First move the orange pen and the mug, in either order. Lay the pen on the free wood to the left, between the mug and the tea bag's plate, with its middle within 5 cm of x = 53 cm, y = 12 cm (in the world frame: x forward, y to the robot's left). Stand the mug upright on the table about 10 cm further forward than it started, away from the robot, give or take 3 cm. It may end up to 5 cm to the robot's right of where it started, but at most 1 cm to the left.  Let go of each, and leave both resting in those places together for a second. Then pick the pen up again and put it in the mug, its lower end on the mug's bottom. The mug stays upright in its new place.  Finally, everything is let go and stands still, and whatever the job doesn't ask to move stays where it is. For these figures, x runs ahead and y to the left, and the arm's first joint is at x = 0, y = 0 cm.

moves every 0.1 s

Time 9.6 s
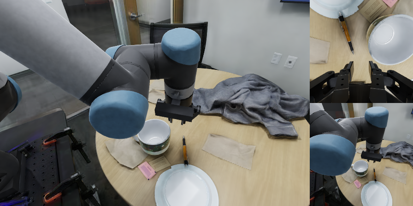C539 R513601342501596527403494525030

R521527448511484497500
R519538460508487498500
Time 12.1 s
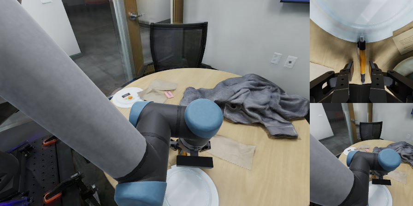C539 R519628334498593536400495508030

R500501500500500500470
R500500500500500500471
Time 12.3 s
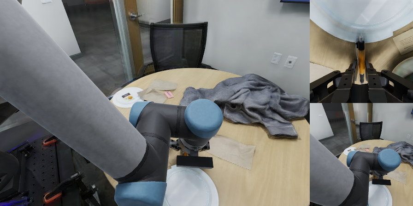C539 R519628334498593536400495508014

R500500500500500500485
R500500500500500500488
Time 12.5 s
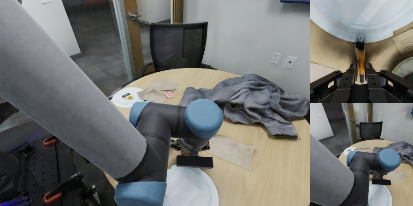C539 R519628334498593536400495508013

R500500500500500500488
R500500500500500500488
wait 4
R499489501
R499477501
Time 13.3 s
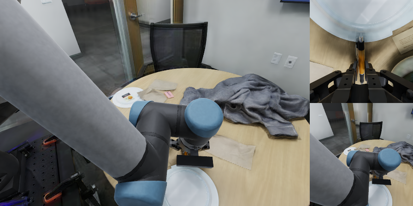C539 R519627334498593536400495508013

R496458505500501500490
R493447508500503500490
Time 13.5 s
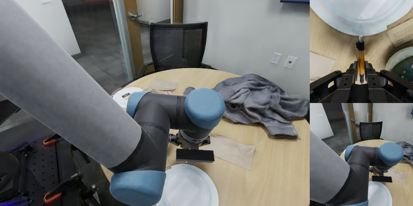C539 R519619335498593536401494509013

R486442517500510499490
R481445524499515499490
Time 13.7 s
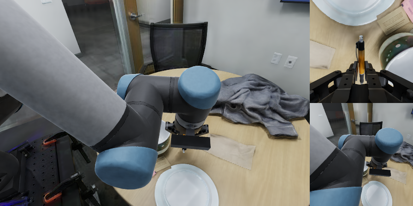C539 R516608338501593536401495515013

R473456534499521499490
R469465539499523499490
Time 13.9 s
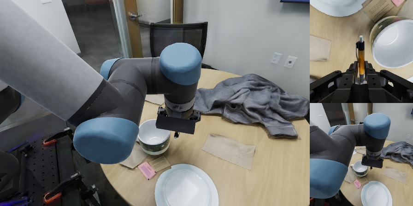C539 R513602343504593535403495525013

R465480545500524498490
R463488547499524498490
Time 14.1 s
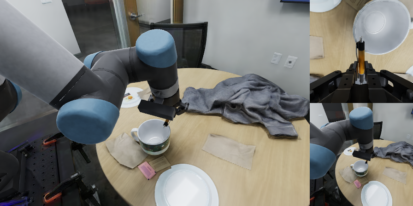C539 R505597353512593534410497543013

R462499548499524499490
R462505547499524499490
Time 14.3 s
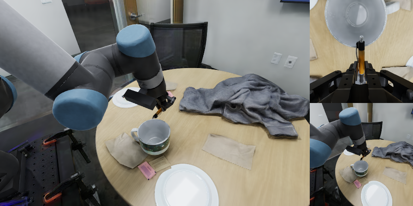C539 R498597362518594530417497556013

R463513546499523499490
R462517545499524498490
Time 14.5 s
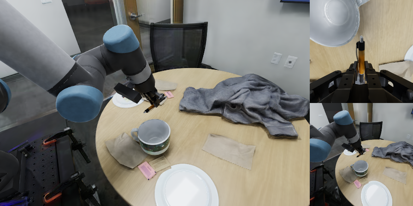C539 R492599371523593527427499568013

R463523543499523499490
R464527542500523499490
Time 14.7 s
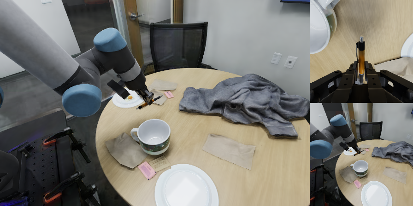C539 R485604379528593523438500578013

R467533539500517500490
R468536536499512500490
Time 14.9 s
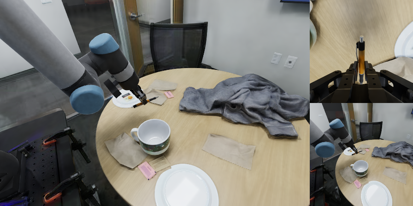C539 R479610386530593520447500585013

R478534525499505500490
R486529516
